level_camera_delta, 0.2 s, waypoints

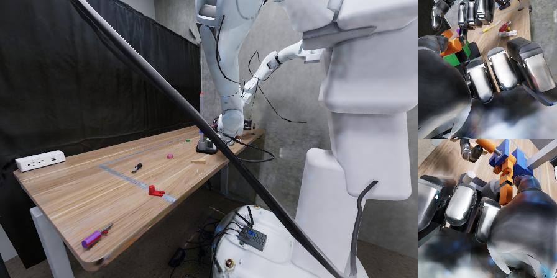R 34 154 887, -66 6 -75, -3 -100 -6, 30, tips -23 -141 244, -22 -181 244, -5 -143 145, 21 -138 143, 37 -147 131. L 49 156 805, -5 -38 92, 35 86 38, 12, tips -39 156 227, -40 180 226, -20 155 132, 0 156 130, 15 166 116. Camera 294, 0 26 97, 100 0 0

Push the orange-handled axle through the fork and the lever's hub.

R500500500500500500502t500500500i500500500m500500500r500500500 L495500502500500500488t500499500i500500500
